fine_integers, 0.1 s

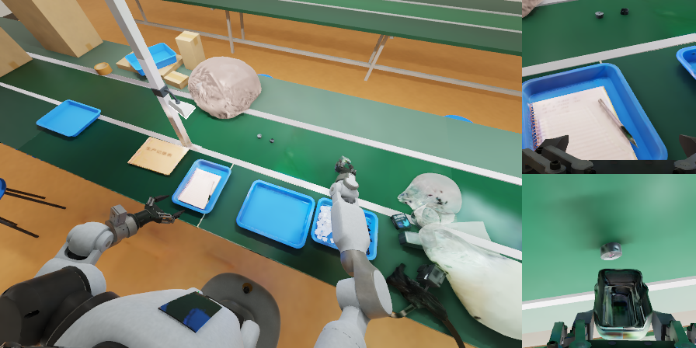R 854 -251 95, 88 2 -47, 5 99 13, 51. L 300 360 175, 79 -17 -58, -23 -97 -3, 102. Camera 171 -101 922, 46 23 -86, 42 -91 -2
85425,-25080,9497,1319,20565,1012,5079,30019,35989,17456,27014,-3415,13949,10180

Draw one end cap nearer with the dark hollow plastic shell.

86011,-24913,9450,738,20604,259,2484,30019,35989,17456,27014,-3415,13949,10180
